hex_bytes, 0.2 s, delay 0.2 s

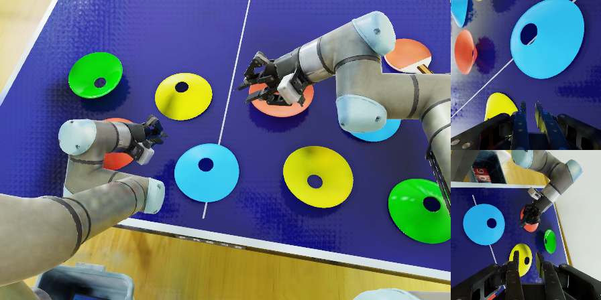R 32 696 518, -69 71 16, -61 -69 40, 30. L -209 933 535, 41 80 44, -54 60 -59, 18. Camera 1023, -2 88 47, 100 3 0

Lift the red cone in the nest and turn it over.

800800800800800800A935F08B97797DD75970BCB8
